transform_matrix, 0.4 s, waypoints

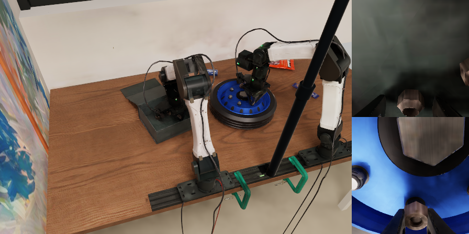R 298 -81 97, -1 -1 -100, 26 -97 0, 20. L 380 234 20, -2 -17 -99, 100 7 -3, 41. Camera -487 511 912, 68 -21 -70, -29 -96 0
right matrix: 0.966 0.259 -0.014 0.298 0.259 -0.966 -0.006 -0.081 -0.015 0.003 -1.000 0.097; gripper: 0.020
left matrix: -0.075 0.997 -0.017 0.380 0.983 0.071 -0.171 0.234 -0.169 -0.030 -0.985 0.020; gripper: 0.041

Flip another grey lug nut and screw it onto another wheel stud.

right matrix: 0.741 -0.671 -0.020 0.297 -0.671 -0.742 0.002 -0.084 -0.016 0.012 -1.000 0.092; gripper: 0.013
left matrix: -0.075 0.997 -0.018 0.380 0.983 0.071 -0.171 0.234 -0.169 -0.030 -0.985 0.020; gripper: 0.042
